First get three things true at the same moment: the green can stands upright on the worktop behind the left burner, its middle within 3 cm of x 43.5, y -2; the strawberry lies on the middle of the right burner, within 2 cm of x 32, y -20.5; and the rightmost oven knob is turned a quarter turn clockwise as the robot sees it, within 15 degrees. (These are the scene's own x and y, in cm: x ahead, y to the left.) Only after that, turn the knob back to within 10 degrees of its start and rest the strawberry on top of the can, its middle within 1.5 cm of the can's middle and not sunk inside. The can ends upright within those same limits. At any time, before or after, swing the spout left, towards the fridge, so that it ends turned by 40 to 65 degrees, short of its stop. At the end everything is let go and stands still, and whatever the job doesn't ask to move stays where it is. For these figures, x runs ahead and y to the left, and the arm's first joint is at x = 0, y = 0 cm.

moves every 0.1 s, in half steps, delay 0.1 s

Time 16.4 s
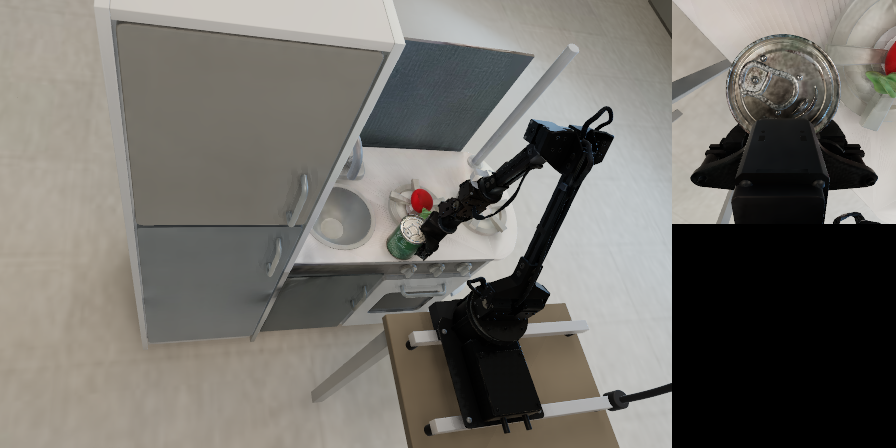C557 R608717369498600499441498419041

R465498504503532500500
R466498506502528501500
R471498507502522501500
R475498508503520500500
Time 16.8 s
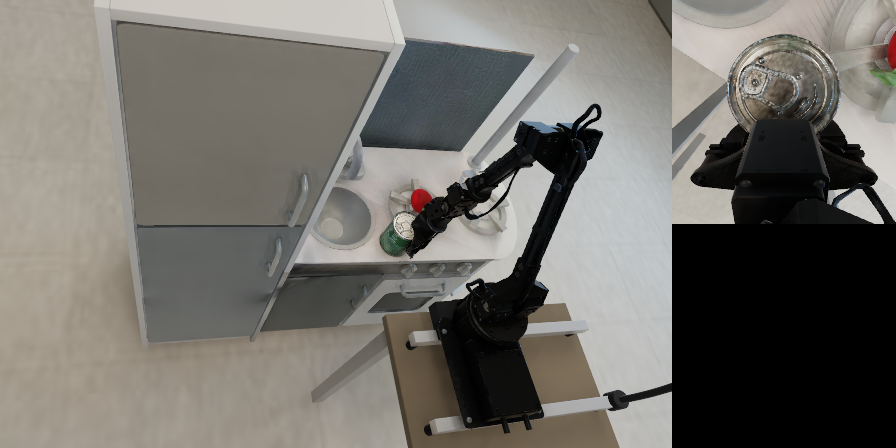C557 R602717369499600501425499434041

R484498507503512500500
R484498507502508501500
R484500507502514501500
R484500507502518501500
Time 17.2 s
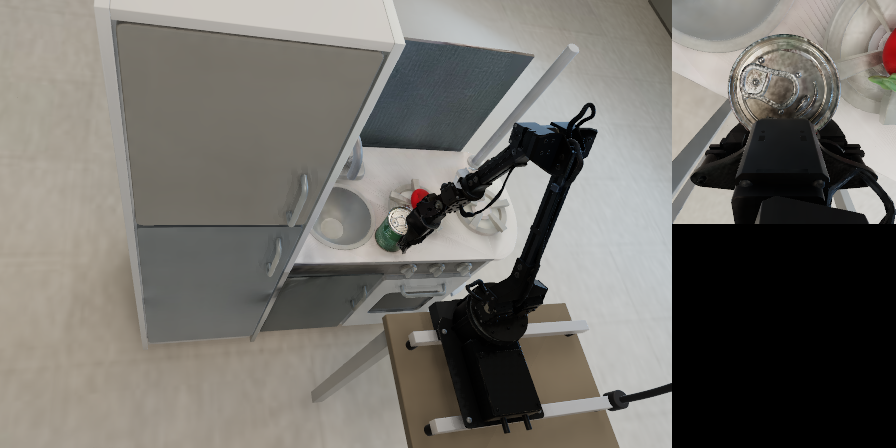C557 R600717371499600503419500442041

R482500506502518501500
R486498507502510501500
R491498505
R493500505
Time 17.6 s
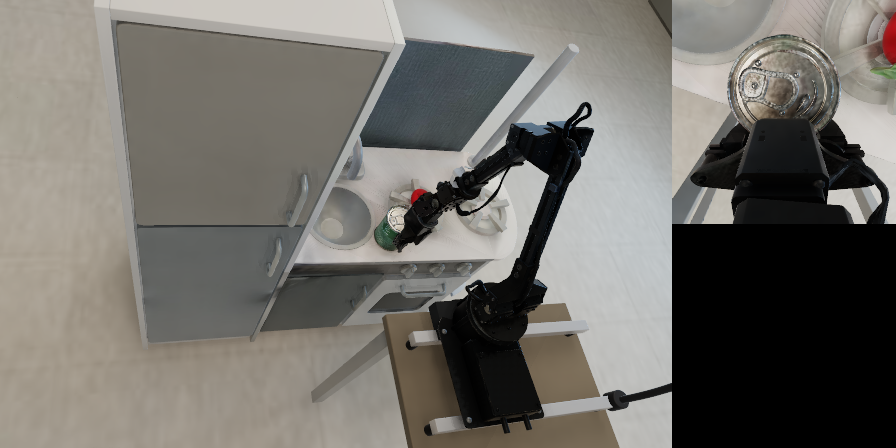C557 R599717370499600500414500449041

R495500503
R493498505
R493498505
R495500503
R495500503
R495498503
R495498503
R496500502
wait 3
